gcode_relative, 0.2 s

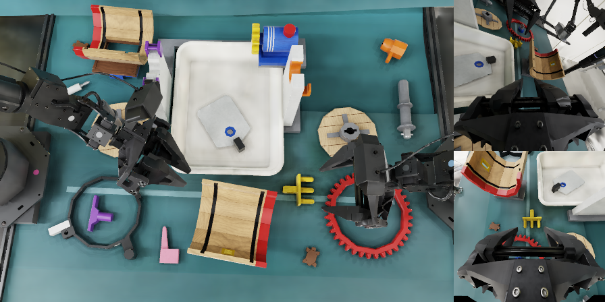R -14 -175 56, 0 71 -70, 100 -1 -1, 68. L -4 92 94, -36 -81 -45, -87 12 48, 27. Camera -176 0 785, 30 2 -95, 3 -100 -1

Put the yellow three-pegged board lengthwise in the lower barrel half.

T1 G91 G1 X-1.0 Y-0.1 Z1.1 A0.0 B0.0 C0.0 S68.6
T2 G91 G1 X1.8 Y0.2 Z0.8 A0.1 B-0.2 C0.5 S26.1
